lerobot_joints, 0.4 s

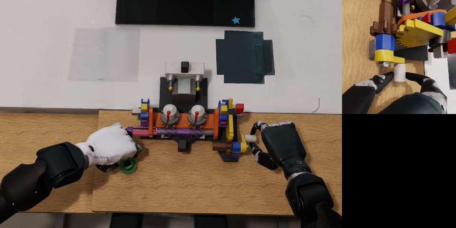R joints -23 -32 26 -5 -43 11 19, 469 -165 50, 27 52 -81, 93 7 35, 16, tips 10 95 161, 10 137 176, -5 100 117, -19 108 113, -38 117 111. L joints -36 42 -40 -16 33 -1 -46, 389 125 41, -10 -7 -99, 56 -83 0, 37, tips 10 100 159, 11 160 162, 26 112 111, 34 109 111, 57 108 108. Camera 119 -9 1117, 35 3 -94, 10 -100 0
{"right_j1.pos": -22.8, "right_j2.pos": -32.2, "right_j3.pos": 26.1, "right_j4.pos": -5.4, "right_j5.pos": -42.9, "right_j6.pos": 11.5, "right_j7.pos": 18.8, "right_grip.pos": 25, "right_thumb_x.pos": 10.2, "right_thumb_y.pos": 95.0, "right_thumb_z.pos": 160.9, "right_index_x.pos": 10.0, "right_index_y.pos": 136.7, "right_index_z.pos": 176.0, "right_middle_x.pos": -4.9, "right_middle_y.pos": 100.5, "right_middle_z.pos": 117.5, "right_ring_x.pos": -19.4, "right_ring_y.pos": 108.3, "right_ring_z.pos": 113.1, "right_little_x.pos": -38.3, "right_little_y.pos": 117.1, "right_little_z.pos": 110.5, "left_j1.pos": -35.9, "left_j2.pos": 41.7, "left_j3.pos": -40.2, "left_j4.pos": -15.6, "left_j5.pos": 33.2, "left_j6.pos": -1.4, "left_j7.pos": -45.9, "left_grip.pos": 58, "left_thumb_x.pos": 10.1, "left_thumb_y.pos": 100.0, "left_thumb_z.pos": 158.6, "left_index_x.pos": 11.2, "left_index_y.pos": 160.3, "left_index_z.pos": 162.3, "left_middle_x.pos": 25.9, "left_middle_y.pos": 112.5, "left_middle_z.pos": 111.2, "left_ring_x.pos": 34.2, "left_ring_y.pos": 109.0, "left_ring_z.pos": 110.9, "left_little_x.pos": 57.4, "left_little_y.pos": 107.9, "left_little_z.pos": 107.6}

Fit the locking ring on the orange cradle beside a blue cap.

{"right_j1.pos": -22.7, "right_j2.pos": -32.2, "right_j3.pos": 26.1, "right_j4.pos": -5.4, "right_j5.pos": -42.8, "right_j6.pos": 11.4, "right_j7.pos": 18.8, "right_grip.pos": 0, "right_thumb_x.pos": 10.2, "right_thumb_y.pos": 94.8, "right_thumb_z.pos": 161.0, "right_index_x.pos": 10.0, "right_index_y.pos": 136.2, "right_index_z.pos": 175.9, "right_middle_x.pos": -4.9, "right_middle_y.pos": 100.5, "right_middle_z.pos": 117.3, "right_ring_x.pos": -19.4, "right_ring_y.pos": 108.3, "right_ring_z.pos": 113.1, "right_little_x.pos": -38.3, "right_little_y.pos": 117.1, "right_little_z.pos": 110.5, "left_j1.pos": -34.8, "left_j2.pos": 40.7, "left_j3.pos": -41.0, "left_j4.pos": -13.8, "left_j5.pos": 34.5, "left_j6.pos": -2.8, "left_j7.pos": -44.3, "left_grip.pos": 9, "left_thumb_x.pos": 10.4, "left_thumb_y.pos": 103.0, "left_thumb_z.pos": 157.9, "left_index_x.pos": 11.5, "left_index_y.pos": 153.6, "left_index_z.pos": 161.4, "left_middle_x.pos": 25.8, "left_middle_y.pos": 112.5, "left_middle_z.pos": 111.1, "left_ring_x.pos": 34.2, "left_ring_y.pos": 109.0, "left_ring_z.pos": 110.9, "left_little_x.pos": 57.4, "left_little_y.pos": 107.9, "left_little_z.pos": 107.6}
